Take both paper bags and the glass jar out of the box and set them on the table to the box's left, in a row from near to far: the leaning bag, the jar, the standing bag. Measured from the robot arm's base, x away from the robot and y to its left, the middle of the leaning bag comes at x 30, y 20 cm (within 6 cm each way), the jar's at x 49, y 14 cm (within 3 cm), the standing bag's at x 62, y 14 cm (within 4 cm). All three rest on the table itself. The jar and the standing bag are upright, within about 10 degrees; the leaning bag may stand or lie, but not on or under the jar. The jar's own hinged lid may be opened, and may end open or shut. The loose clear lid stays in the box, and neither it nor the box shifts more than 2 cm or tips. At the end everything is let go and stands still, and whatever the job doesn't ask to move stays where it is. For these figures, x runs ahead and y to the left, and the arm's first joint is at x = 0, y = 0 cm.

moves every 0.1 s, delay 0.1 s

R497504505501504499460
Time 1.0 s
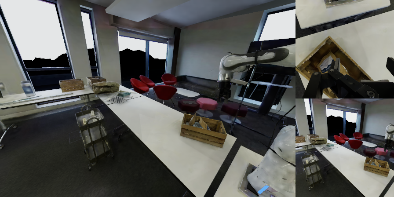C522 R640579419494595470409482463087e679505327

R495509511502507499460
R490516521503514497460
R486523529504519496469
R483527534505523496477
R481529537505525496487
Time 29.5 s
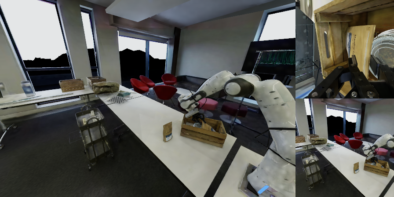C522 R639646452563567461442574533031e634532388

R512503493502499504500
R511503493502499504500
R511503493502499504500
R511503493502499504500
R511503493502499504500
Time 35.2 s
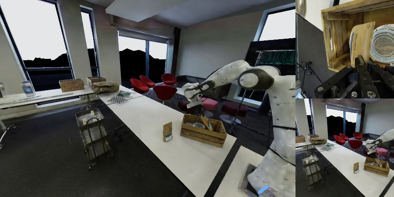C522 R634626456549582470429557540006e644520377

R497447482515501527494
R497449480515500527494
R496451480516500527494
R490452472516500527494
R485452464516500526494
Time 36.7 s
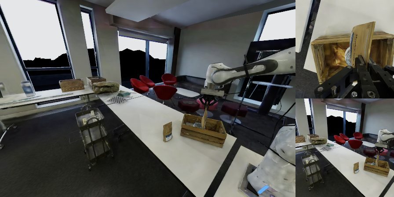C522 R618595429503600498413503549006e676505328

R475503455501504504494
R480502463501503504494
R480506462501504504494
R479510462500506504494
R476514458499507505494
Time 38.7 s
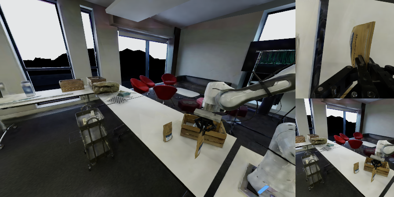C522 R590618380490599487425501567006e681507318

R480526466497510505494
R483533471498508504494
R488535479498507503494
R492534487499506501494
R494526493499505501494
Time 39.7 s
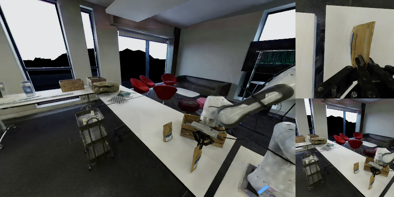C522 R585635370486598485431501572006e675505324

R497510497
R497510498
R497511498
R497511497
R498508497
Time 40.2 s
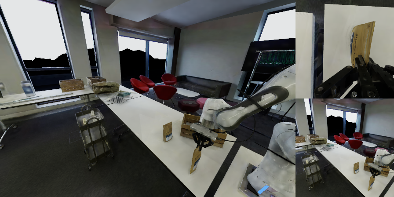C522 R584639370486598485432501573006e672504326

R498505498
R498504498500500502531
R498504498500500502531
R498504497500501502529
R499503498500501501520
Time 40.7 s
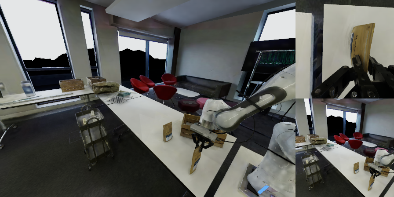C522 R584640370485598485432501573021e671504327

R500501499500500501512
R500500499
hold
hold
hold
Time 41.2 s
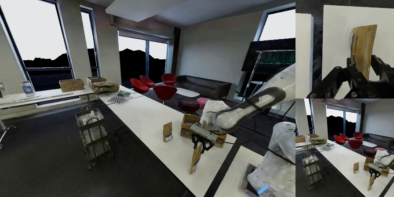C522 R584641370484598485432500573037e671504327

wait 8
R502486502
R504474504
R509453509
R514436513
R520442526503496497500
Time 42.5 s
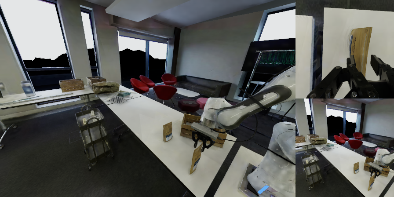C522 R583634370482597485431499573037e675505324

R526455537505492496500
R528473539506490494500
R528489543506488493500
R527498546506486492500
R527502549506485492500
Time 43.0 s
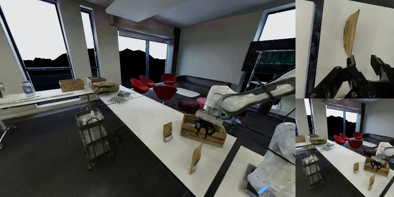C522 R590621383484598492423493563037e683507317

R521503539504488493500
R520504541504488493500
R520505544505487493500
R522505551507485493500
R517505543505489494500
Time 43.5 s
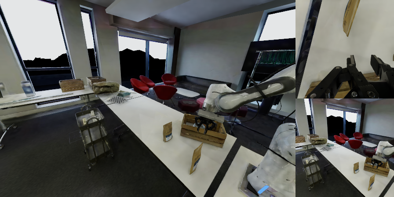C522 R597621394489599496414493551037e680506320

R518506545506489494500
R519506548507487494500
R522506553508485493500
R518506544506489494500
R518506545506489494500
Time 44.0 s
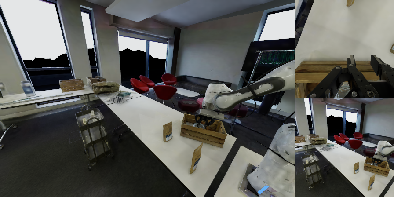C522 R603623409493600503406492534037e676505324

R519507548506487494500
R522507554507485493500
R519506545506489494500
R519507547506489494500
R520508549506488494500
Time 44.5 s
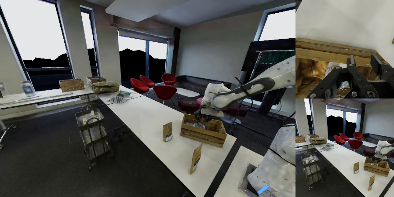C522 R608624421495599509402493521037e673504329

R523508554507486494500
R520508545506489494500
R521511546505490494540
R521514547505491494540
R523516552505490494540
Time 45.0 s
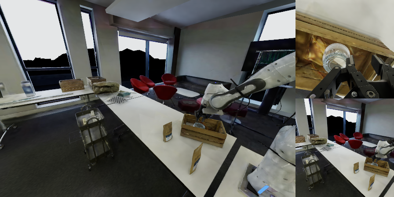C522 R614625434496599516400495506044e670504336

R520514545504493495539
R521518545502494495531
R521521547502496495522
R523524551502496496514
R519522543501497496505
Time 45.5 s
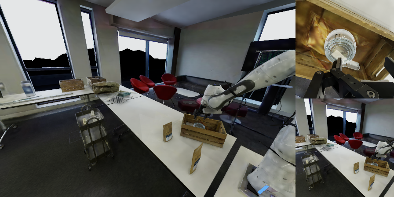C522 R620630448496598520400496498087e665505346

R519524541501498496500
R516523538500499497500
R515521536
R514520534
R512518530
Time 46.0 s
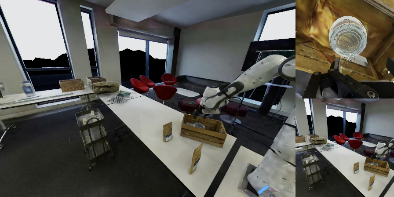C522 R625637459498598521400498497087e661507356

R510515524
R509513521
R508511519
R508510518
R508510518
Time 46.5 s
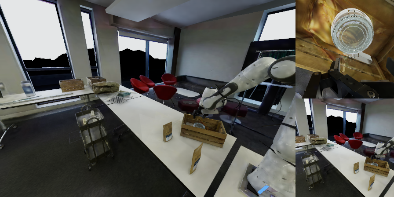C522 R627639463498598521400498497087e658508361

R509511518
R509511518
R508510515
R507509513
R506507511
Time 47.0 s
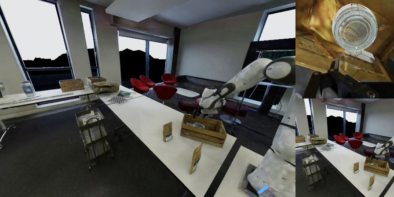C522 R628641466498598521400499497087e657509364

R505506510
R505505509
R506505509
R505505508
R503505505
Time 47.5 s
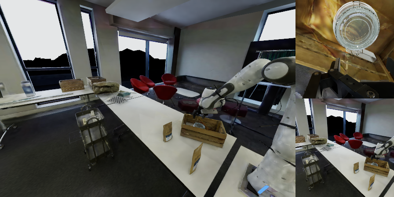C522 R629642467498598521400499497087e657510365

R501503503
hold
hold
R499498499
R499498498
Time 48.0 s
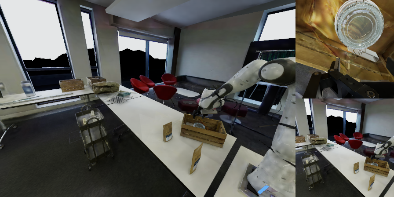C522 R630643469499598520400500497087e656511367

R499499498
R500499498
R501499498
R501499498
R501499498
R500499498
R500499498
R500499498
R501499498
R501499498
R501499498
R500499498
R500499498
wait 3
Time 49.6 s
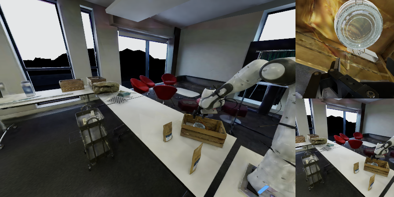C522 R630643468499598520400499497087e656511367

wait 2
R500510504500498500500
R500520508500496500500
R500529509500496500500
R500535510500497500500
R500530509
R499528508
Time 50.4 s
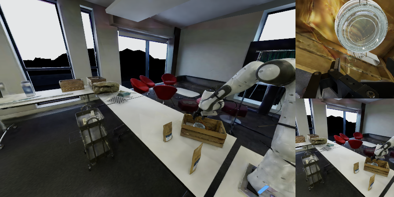C522 R630648469499598521400500494087e655512369

R498524508
R498522508
R498517508
R498516508
R498515508
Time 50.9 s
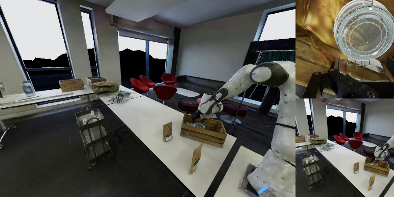C522 R630654468499598520400500493087e653514374

R498516508
R499516508
R499516507
R499516506
R499513506
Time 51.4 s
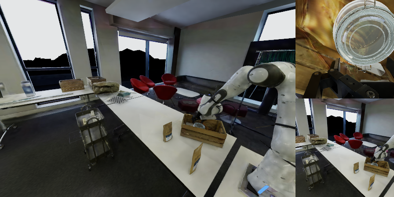C522 R630658468499598521400500493087e652516376

R499511507
R499509507
R499507507
R499507507
R499507507
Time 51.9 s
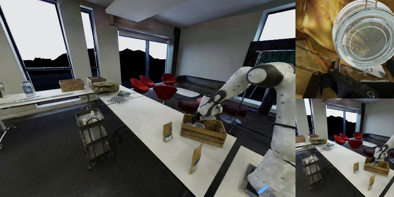C522 R630659468498598521400500493087e652516377

R499506507
R499505506
R499503504
R499501502
hold
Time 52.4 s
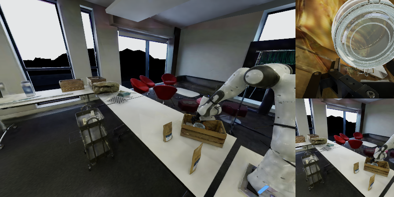C522 R630661470498598520400500493087e651518378

hold
R500498499
R500499499
R500499499
R500499499
R500499499
R500499499
R500499499
R500499498
R500499498
R500499499
R500499499
R500499499
R500499499
R501499494
R501499490
R502499487500501500500
R502498485500503500500
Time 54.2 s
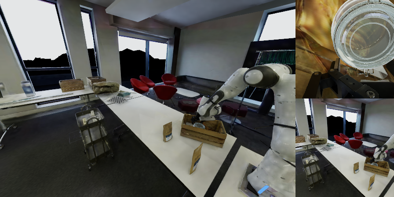C522 R630661469498598520400500493087e651518378

R504498483500509500500
R505498481500514500500
R507498479500517499500
R507498478500518499500
R507498477500519499500
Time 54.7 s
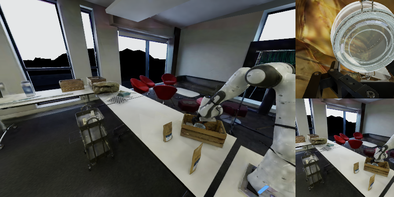C522 R631661465500598520400499507087e650516375

R506499476500520499500
R505499476500520499500
R505499476500520499500
R503499481500514499500
R502499482500511499500
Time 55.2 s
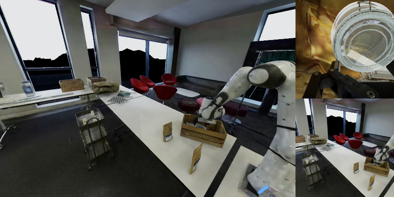C522 R633660460504598520404499528087e648515372

R502499483500509499500
R502499485500507499500
R500499485500505499500
R499499485499504499500
R498499485
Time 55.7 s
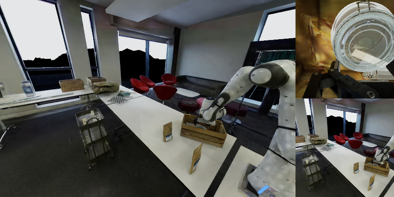C522 R633660456506598520407498537087e648514369

R498500484
R499500486
R500500488
R501500490
R501500492
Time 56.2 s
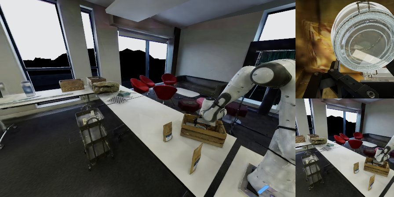C522 R632660454506598519408498538087e648513368

R501500493
R501500495
R501500495
R501500496
R500500496
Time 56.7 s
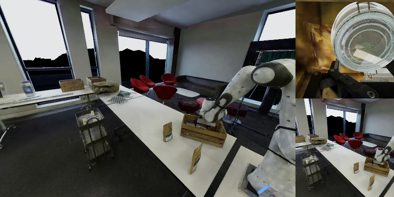C522 R632660453507598520408499539087e648513368

R500500497
R500500498
hold
hold
hold
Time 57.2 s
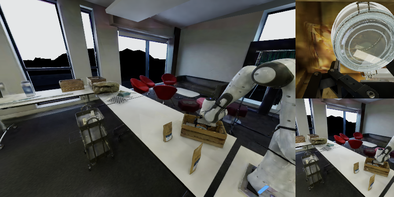C522 R632660452507598519408499539087e648513367

hold
R502500504
R503500509500499499500
R503500509
R502500510500496499500
R501500511501494500500
R499500511501489500500
R497501512501486500500
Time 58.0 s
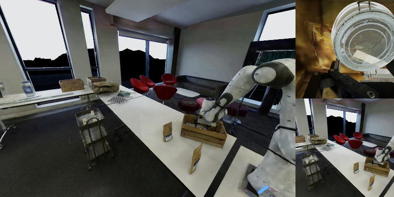C522 R632660452507598518407500537087e648513367

R496501511501487500500
R496501509501489501500
R497501507501493501500
R497501505502495501500
R498501503502497501500
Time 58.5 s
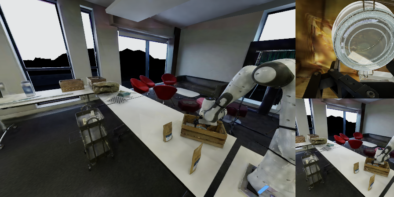C522 R631660453506598518403501525087e649513368

R498501501502498501500
R498501501502498501500
R498501501502498501500
R499501502502498501500
R499501502
R499501502
R499501502
R499501502
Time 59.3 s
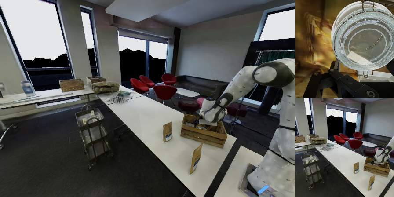C522 R630660452505598519403501524087e649512368

R499501502
R500501502
R500501502
R500501502
R500501502
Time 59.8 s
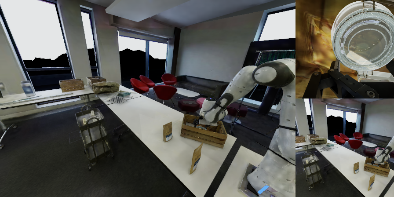C522 R630660452505598520403500523087e649512368

R500499501
R500498500
R499496499
R499495497
R499493497
R499491496
R499489496
R499488496
R499487497
R499486497
R499485497
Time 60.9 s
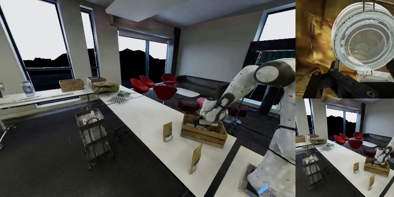C522 R630659452504598521402500521087e650512366

R499484497
R500484498499503500500
R500484498499503500500
R500486498499503500500
R500488498499503500500
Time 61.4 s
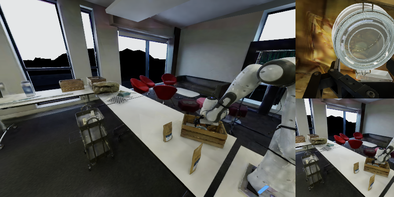C522 R630656451504598521402499520087e652511365

R500490498499503500500
R500491499499503500500
R500491499499503500500
R500492499499503500500
R500492499499503500500
